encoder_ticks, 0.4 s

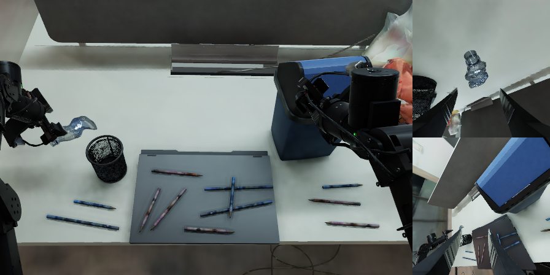R joints 10 90 100 -43 -6 50, 445 -189 340, 77 27 -57, -25 -70 -67, 45. L joints 14 145 143 -68 18 -114, 558 406 82, 39 -23 -89, 76 63 17, 79. Camera -4 -2 856, 57 0 -82, 5 -100 3
2161,3071,3186,1555,1974,2620,45,2209,3703,3679,1277,2254,747,79

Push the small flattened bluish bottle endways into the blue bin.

2126,3140,3308,1393,1746,2101,46,2209,3708,3695,1253,2260,745,78
